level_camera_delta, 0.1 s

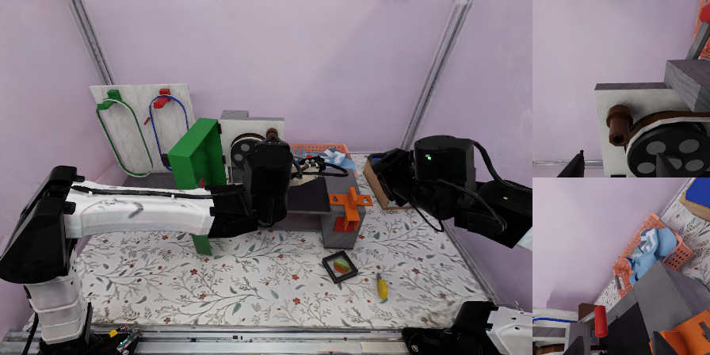R 250 352 458, -18 31 93, 56 81 -17, 49. L 12 322 484, 4 1 100, -2 100 -1, 56. Camera 647, -1 64 77, 100 1 0

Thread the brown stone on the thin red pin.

R500500500500500500499 L501500514501497499492
